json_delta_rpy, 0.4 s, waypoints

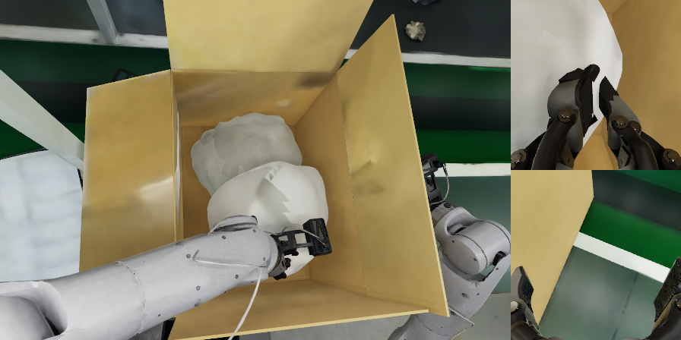R 453 -442 313, 73 32 -61, 39 -92 -1, 121. L 265 -173 301, -9 -53 -85, -98 -12 18, 0. Camera 301 18 1033, 22 -17 -96, -5 -98 17

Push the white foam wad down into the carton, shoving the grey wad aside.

{"left": {"position": {"x": -1.0, "y": -0.2, "z": -0.2}, "rotation": {"roll": -0.1, "pitch": 0.0, "yaw": 0.1}}}
